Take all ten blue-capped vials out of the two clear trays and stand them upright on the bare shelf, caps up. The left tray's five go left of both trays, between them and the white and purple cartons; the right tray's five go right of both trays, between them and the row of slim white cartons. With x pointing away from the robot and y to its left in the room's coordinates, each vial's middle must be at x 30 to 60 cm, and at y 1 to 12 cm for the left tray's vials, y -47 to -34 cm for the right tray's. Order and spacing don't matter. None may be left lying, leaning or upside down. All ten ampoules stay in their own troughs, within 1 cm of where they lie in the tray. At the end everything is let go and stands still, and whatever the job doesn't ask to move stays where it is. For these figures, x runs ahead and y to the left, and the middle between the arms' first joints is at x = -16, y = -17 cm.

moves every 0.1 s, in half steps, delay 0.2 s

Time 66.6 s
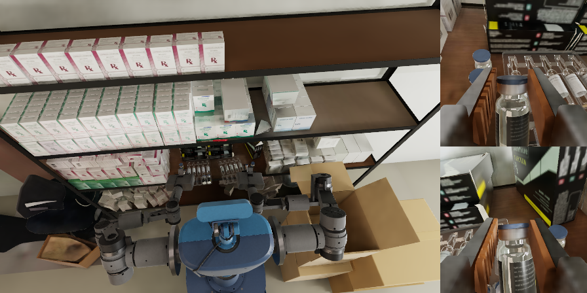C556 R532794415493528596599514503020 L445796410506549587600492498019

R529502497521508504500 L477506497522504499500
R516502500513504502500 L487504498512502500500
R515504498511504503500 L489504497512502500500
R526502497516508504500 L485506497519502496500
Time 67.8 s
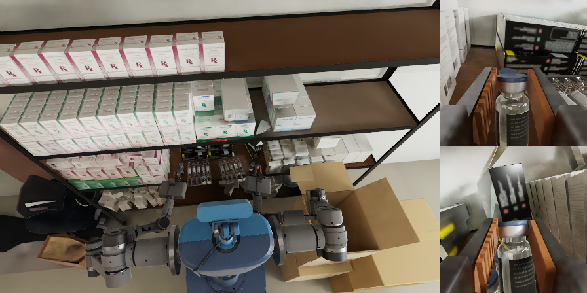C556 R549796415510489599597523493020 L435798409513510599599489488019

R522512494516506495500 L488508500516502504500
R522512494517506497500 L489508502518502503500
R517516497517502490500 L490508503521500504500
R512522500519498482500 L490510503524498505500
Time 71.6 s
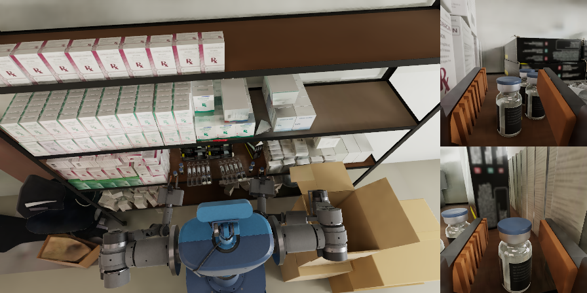C556 R557808416510498599599503490033 L428805405512475596599501487032

R503498505469500502500
R502500503470500504500
R502500503471500503500
R502498503471500503500
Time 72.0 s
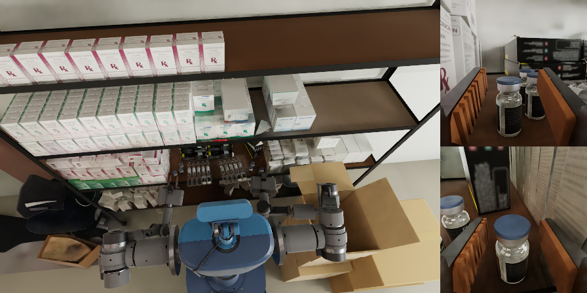C556 R557808417508522597600501492033 L428805405512475596599501487032

R500498504470500504500
R500498504470500504500
R500496504471500503500
R500498504471500503500
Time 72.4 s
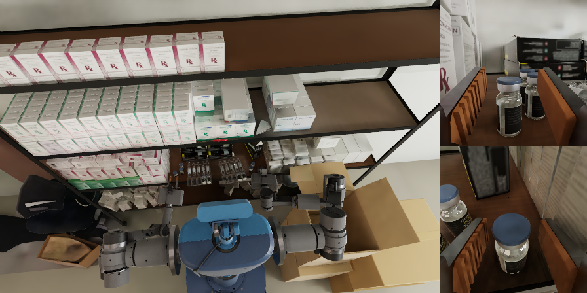C556 R557809417507544589600501492033 L428805405512475596599501487032

R501498502484502500500
hold
hold
hold
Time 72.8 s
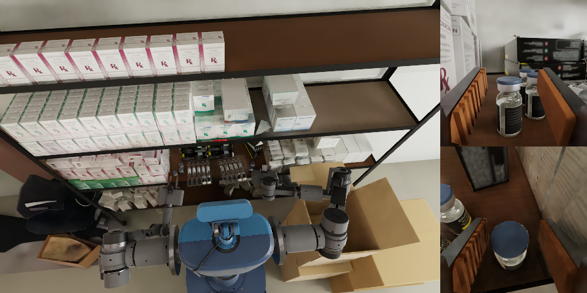C556 R558808418507557582600501491033 L428805405512475596599501488032

hold
R496502500
R494502501
R496500500500500500482
R499500498500500500482
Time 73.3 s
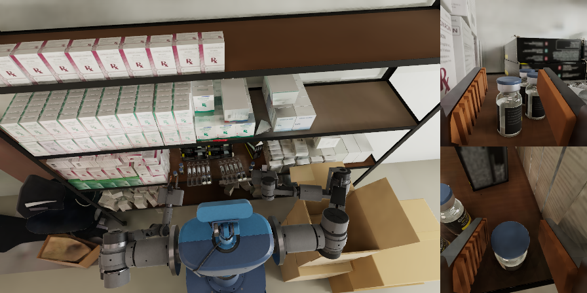C556 R557808418507557582600501491033 L428805405512475596599501488032

R500500500500500500494
R500500500500500500495
R500500500500500500495
R500496500500500500505
R500492500
R493494508500502500500
R484494516500506500500
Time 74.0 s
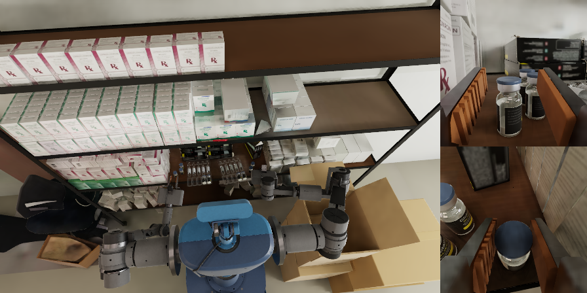C556 R557808418508557582600500491021 L428805405512475596599501488032

R487496510
R493500511501502502500
R496504516500504500500
R496504516
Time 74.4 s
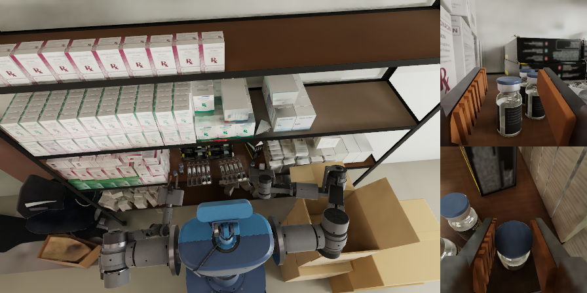C556 R555807420510557581599500488021 L428805405512475596599501488032

R495502512500502500500
R497502506
R498504501
R500504500500500500514
